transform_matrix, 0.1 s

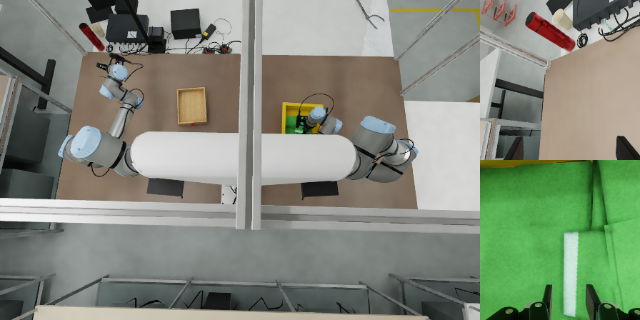R 370 -437 54, 0 1 -100, 99 -16 0, 35. L 687 860 285, 49 62 -62, 3 -72 -70, 87. Camera -196 13 1655, 21 0 -98, 1 -100 0
right matrix: 0.157 0.988 0.001 0.370 0.988 -0.157 0.007 -0.437 0.007 0.000 -1.000 0.054; gripper: 0.035
left matrix: 0.874 0.028 0.486 0.687 -0.321 -0.716 0.619 0.860 0.366 -0.697 -0.617 0.285; gripper: 0.087

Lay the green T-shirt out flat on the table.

right matrix: 0.158 0.988 -0.002 0.370 0.988 -0.158 0.004 -0.438 0.003 -0.002 -1.000 0.046; gripper: 0.036
